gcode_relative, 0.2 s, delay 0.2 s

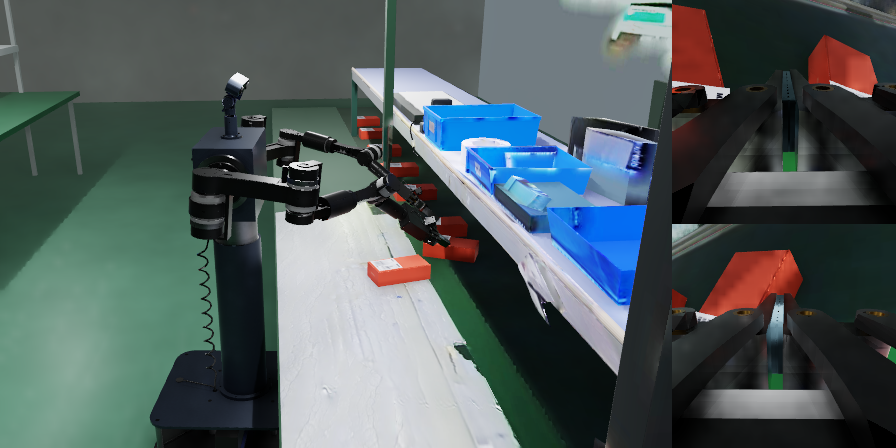R 738 19 72, 73 36 -59, 11 -90 -41, 0. L 731 244 80, 74 -41 -53, -21 -89 40, 0. Base. Camera 418 -2004 873, -2 94 -34, 100 2 0

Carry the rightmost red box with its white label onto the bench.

T1 G91 G1 X3.5 Y7.2 Z-17.0
T2 G91 G1 X27.4 Y-21.3 Z-16.6 A-0.1 B0.0 C0.2 S0.0
